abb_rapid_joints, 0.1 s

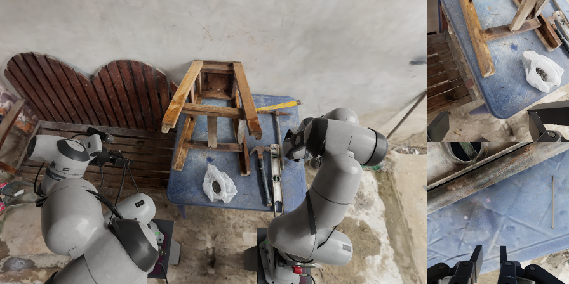R joints -11 38 -5 -129 -20 164 -64, 483 -451 47, -6 -13 -99, 93 -37 0, 23. L joints 41 -43 1 -169 -35 113 81, 274 380 360, 28 -49 -83, -42 -83 36, 88. Camera -90 3 1292, 45 2 -89, 8 -100 2
T_ROB_R: MoveAbsJ [-10.8,38.0,-5.1,-128.7,-20.0,164.4,-64.3], vmax, fine, tool0;
T_ROB_R: g_MoveTo 22.9;
T_ROB_L: MoveAbsJ [41.1,-43.3,1.4,-168.6,-35.3,112.5,80.8], vmax, fine, tool0;
T_ROB_L: g_MoveTo 88.4;

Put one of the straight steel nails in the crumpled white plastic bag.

T_ROB_R: MoveAbsJ [-11.9,38.6,-3.7,-127.2,-19.5,163.5,-65.7], vmax, fine, tool0;
T_ROB_R: g_MoveTo 23.6;
